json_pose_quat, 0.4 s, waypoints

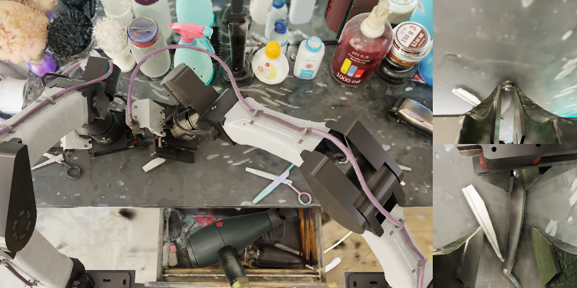R 299 148 18, -6 71 -70, 100 8 0, 61. L 304 213 13, -1 -7 -100, 98 19 -2, 15. Camera 6 4 848, 33 4 -94, 1 -100 -4
{"right": {"position": [0.299, 0.148, 0.018], "rotation": [0.285, -0.624, -0.678, -0.264], "gripper": 0.061}, "left": {"position": [0.304, 0.213, 0.013], "rotation": [0.019, 0.636, 0.771, -0.027], "gripper": 0.015}}

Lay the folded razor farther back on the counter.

{"right": {"position": [0.301, 0.147, 0.015], "rotation": [0.275, -0.638, -0.673, -0.253], "gripper": 0.036}, "left": {"position": [0.305, 0.220, 0.023], "gripper": 0.030}}
